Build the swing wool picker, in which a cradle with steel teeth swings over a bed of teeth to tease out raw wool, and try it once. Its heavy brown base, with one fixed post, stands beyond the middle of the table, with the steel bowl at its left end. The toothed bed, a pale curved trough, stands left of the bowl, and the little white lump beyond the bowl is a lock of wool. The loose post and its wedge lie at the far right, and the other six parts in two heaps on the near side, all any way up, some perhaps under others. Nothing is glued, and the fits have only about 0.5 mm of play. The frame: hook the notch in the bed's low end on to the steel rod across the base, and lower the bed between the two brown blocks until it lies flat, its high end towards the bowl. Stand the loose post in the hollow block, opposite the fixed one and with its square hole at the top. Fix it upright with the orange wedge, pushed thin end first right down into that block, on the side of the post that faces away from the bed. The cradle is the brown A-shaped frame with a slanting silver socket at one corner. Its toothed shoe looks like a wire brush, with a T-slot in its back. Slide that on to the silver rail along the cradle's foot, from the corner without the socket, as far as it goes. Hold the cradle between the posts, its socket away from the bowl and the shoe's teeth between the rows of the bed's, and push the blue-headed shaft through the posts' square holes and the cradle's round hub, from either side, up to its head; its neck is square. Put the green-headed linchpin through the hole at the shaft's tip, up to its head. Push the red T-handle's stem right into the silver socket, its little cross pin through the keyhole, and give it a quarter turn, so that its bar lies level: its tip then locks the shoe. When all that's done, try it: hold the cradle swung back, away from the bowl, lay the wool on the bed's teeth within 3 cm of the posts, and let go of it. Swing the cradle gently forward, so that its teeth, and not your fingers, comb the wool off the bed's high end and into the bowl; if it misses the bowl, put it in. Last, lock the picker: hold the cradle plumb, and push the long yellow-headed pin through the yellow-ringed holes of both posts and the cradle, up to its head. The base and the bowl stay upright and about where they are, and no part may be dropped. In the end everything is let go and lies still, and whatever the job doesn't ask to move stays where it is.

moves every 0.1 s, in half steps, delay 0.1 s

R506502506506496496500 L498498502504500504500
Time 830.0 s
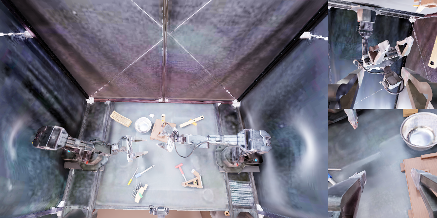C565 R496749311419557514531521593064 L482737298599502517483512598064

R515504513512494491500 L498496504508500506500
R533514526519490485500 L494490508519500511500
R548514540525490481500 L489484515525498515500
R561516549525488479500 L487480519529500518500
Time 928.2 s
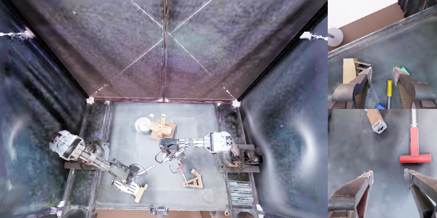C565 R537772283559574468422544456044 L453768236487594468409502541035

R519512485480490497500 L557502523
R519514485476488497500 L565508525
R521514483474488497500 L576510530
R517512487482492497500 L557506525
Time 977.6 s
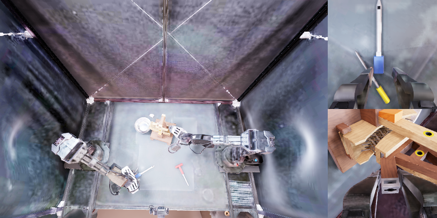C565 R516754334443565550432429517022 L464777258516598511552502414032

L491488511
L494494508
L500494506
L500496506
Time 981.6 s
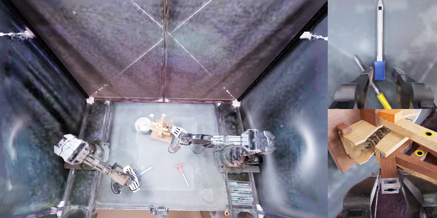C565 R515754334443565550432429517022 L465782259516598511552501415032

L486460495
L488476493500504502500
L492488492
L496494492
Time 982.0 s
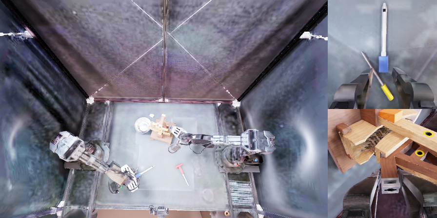C565 R515754334443565550432429517022 L463776260514598511552502415032

L497498490
L499498490
L499498490
L500498492
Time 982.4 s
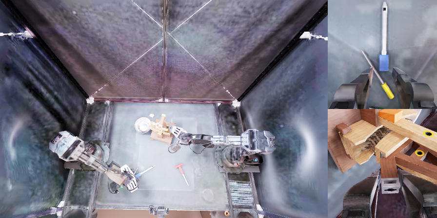C565 R515754334443565550432429517022 L463776259515598511551502414032

hold
hold
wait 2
L504512500
L508522502502498500500
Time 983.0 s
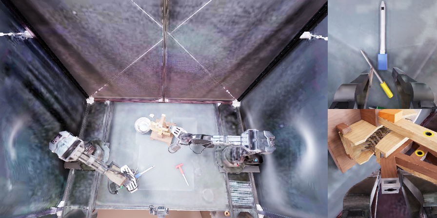C565 R515754334443565550432429517022 L463776258515598511551502414032

L508534502
L508538504
L506534504
L504524506
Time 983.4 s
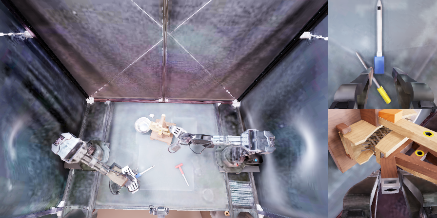C565 R515754334443565550432429517022 L465780257516598511550501414032

L502524508
L501524510
L499520510
L499520512
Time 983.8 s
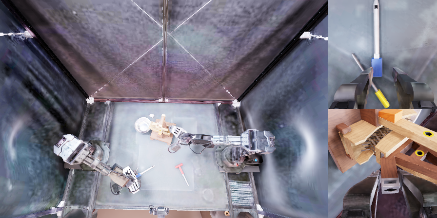C565 R515754334443565550432429517022 L466782257516598511550501413032

L499524514
L497526514
L495526514
L495520516
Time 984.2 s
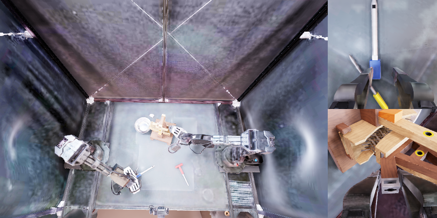C565 R515754334443565550432429517022 L466784257517598510550501413032

L493516516502496504500
L493516516502496504500
L491516517502496504500
L491516517502496504500
L491516517502496504500
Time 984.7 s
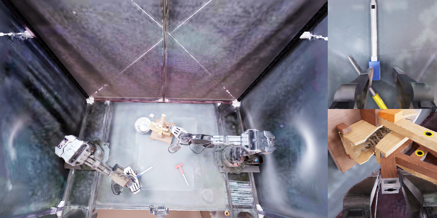C565 R515754334443565550432429517022 L467784257517598510550500413032

L493516516502496504500
L491516517502496506500
L495510510502498504500
L498502506502500502500
L496490504
L492478500
L488460503
L484450503500500502500
L484462507502500504500
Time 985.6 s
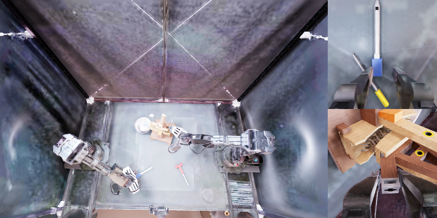C565 R515754334443565550432429517022 L465779257516598511550501414032

L485480511
L489492511
L492496506
L494500506
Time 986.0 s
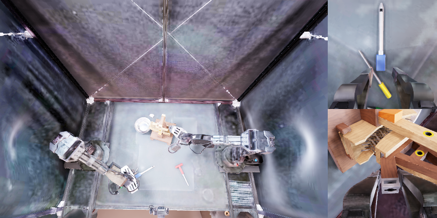C565 R515754334443565550432429517022 L464775258515598511551502414032

L492504504
L494504506
L494504504
L494504504
L494504504
L496504506
L496502502
L498502502
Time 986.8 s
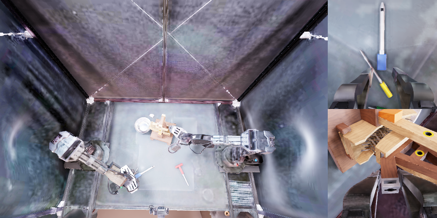C565 R515754334443565550432429517022 L463776258515598512550503414032

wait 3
L502512502
L506524504
L508532504
L506538506
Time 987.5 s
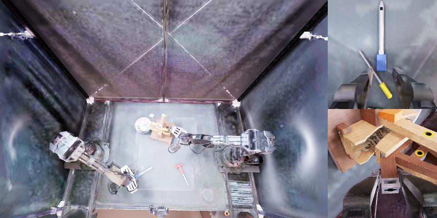C565 R515754334443565550432429517022 L464778258515598511550502413032

L506534508
L502526508
L502522506
L502522506
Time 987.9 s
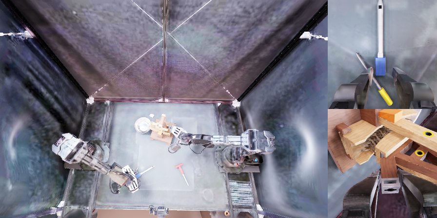C565 R515754334443565550432429517022 L464782258515598511549502413032

L502520506
L500520506
L502520508
L502520508
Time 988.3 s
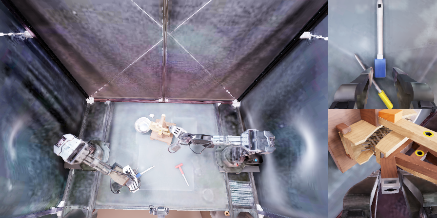C565 R515754334443565550432429517022 L465784258515598511549502413032

L502520508
L502514506
L500512506
L498510504
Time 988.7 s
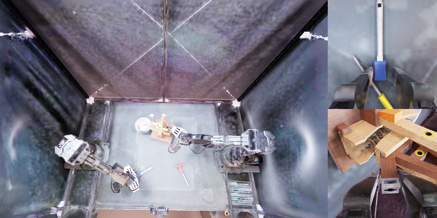C565 R515754334443565550432429517022 L465785259515598511549502413032

L498508504
L498508504
L500508504
L500506502
L500504504
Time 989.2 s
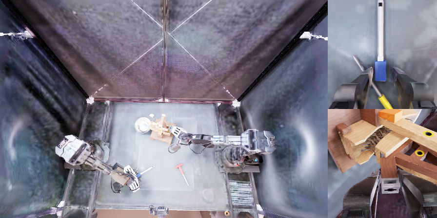C565 R515754334443565550432429517022 L465786259515598511550503413032

hold
hold
hold
hold
L500500498500500500477
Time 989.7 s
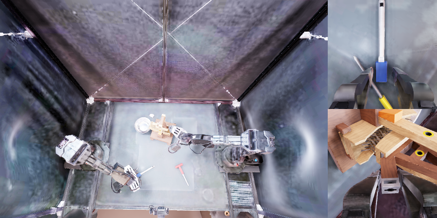C565 R515754334443565550432429517022 L465786259515598512550503414032

L500500500500500500477
L500500500500500500487
L500500500500500500490
L500500500500500500490
